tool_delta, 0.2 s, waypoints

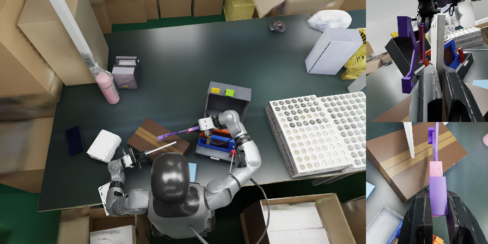R 37 901 451, -80 60 2, -25 -36 90, 14. L -176 954 354, 93 -25 29, 36 34 -87, 6. Camera 1120, -2 88 47, 100 2 0

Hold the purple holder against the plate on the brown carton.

R513508501499503496486 L500500500500500500494
